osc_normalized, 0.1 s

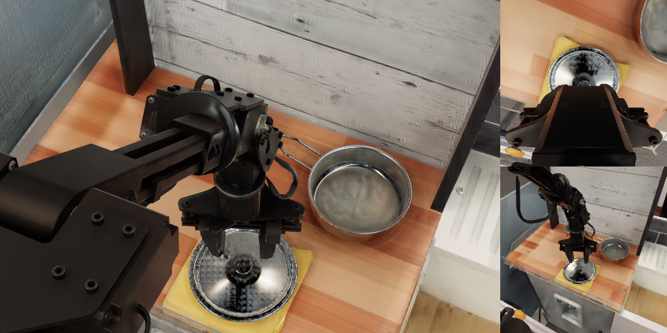R 254 18 56, -2 -2 -100, 40 -92 1, 30. Camera 1 -121 621, 48 25 -84, 46 -89 0

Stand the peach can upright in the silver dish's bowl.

[0.090, 0.094, 0.075, 0.001, -0.010, 0.003, -0.28]
